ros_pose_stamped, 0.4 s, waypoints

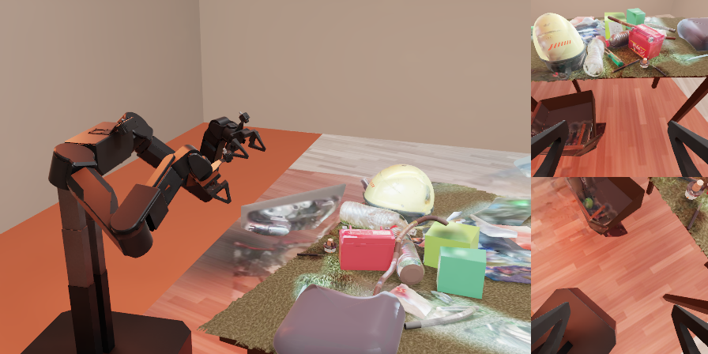R 557 -85 171, 45 35 -82, 62 -79 0, 99. L 594 192 228, 84 -34 -42, -38 -92 0, 99. Base. Camera 1078 -1721 853, -21 92 -34, 97 23 0
right_pose: {position: {x: 0.5571, y: -0.0848, z: 0.1708}, orientation: {x: -0.902, y: -0.310, z: -0.283, w: 0.099}}
right_gripper: {position: 0.0990}
left_pose: {position: {x: 0.5942, y: 0.1923, z: 0.2280}, orientation: {x: 0.826, y: -0.165, z: 0.530, w: 0.103}}
left_gripper: {position: 0.0989}
base: {forward: 0.0000, left: 0.0000, turn_left: 0.000}

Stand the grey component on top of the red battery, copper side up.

right_pose: {position: {x: 0.5569, y: -0.0847, z: 0.1708}, orientation: {x: -0.902, y: -0.311, z: -0.283, w: 0.099}}
left_pose: {position: {x: 0.5942, y: 0.1924, z: 0.2280}, orientation: {x: 0.826, y: -0.164, z: 0.530, w: 0.102}}
base: {forward: 0.0180, left: -0.0091, turn_left: 0.008}
